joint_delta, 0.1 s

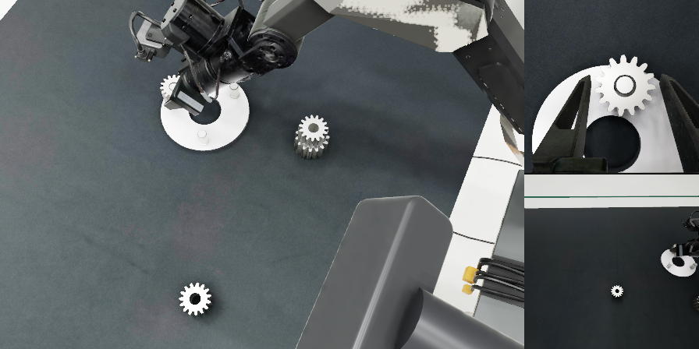R joints 9 111 -84 -3 -5 -1, 536 71 28, 61 7 -79, 11 -99 0, 51. Camera 253 363 659, 15 -33 -93, -90 -43 0

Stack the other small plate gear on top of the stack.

R500499503498499500457
